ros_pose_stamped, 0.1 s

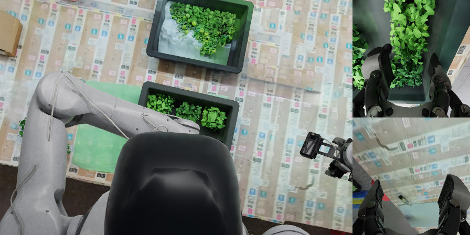R 247 -459 162, 0 0 -100, 94 -34 0, 90. L 229 -7 85, -1 1 -100, -99 11 1, 53. Camera 136 -7 1276, 16 2 -99, 11 -99 0
right_pose: {position: {x: 0.2466, y: -0.4590, z: 0.1620}, orientation: {x: 0.818, y: 0.575, z: 0.000, w: 0.001}}
right_gripper: {position: 0.0896}
left_pose: {position: {x: 0.2288, y: -0.0066, z: 0.0853}, orientation: {x: -0.666, y: 0.746, z: 0.006, w: 0.002}}
left_gripper: {position: 0.0531}

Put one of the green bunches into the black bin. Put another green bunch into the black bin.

left_pose: {position: {x: 0.2312, y: 0.0045, z: 0.1338}, orientation: {x: -0.678, y: 0.735, z: -0.005, w: -0.001}}
left_gripper: {position: 0.0698}
